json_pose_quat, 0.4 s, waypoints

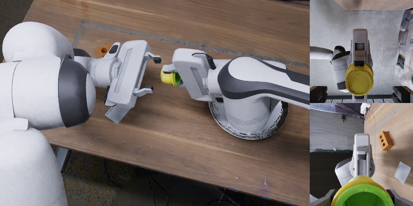R 492 124 253, 0 94 -34, 0 -34 -94, 45. L 494 173 235, 0 -93 37, 100 0 0, 78. Camera 76 66 1042, 38 9 -92, 24 -97 0
{"right": {"position": [0.492, 0.124, 0.253], "rotation": [0.573, -0.820, 0.001, 0.000], "gripper": 0.045}, "left": {"position": [0.494, 0.173, 0.235], "rotation": [0.585, 0.397, 0.394, -0.587], "gripper": 0.078}}

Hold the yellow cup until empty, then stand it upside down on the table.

{"right": {"position": [0.492, 0.126, 0.253], "rotation": [0.573, -0.820, 0.000, 0.000], "gripper": 0.043}, "left": {"position": [0.491, 0.131, 0.252], "rotation": [0.579, 0.405, 0.407, -0.579]}}
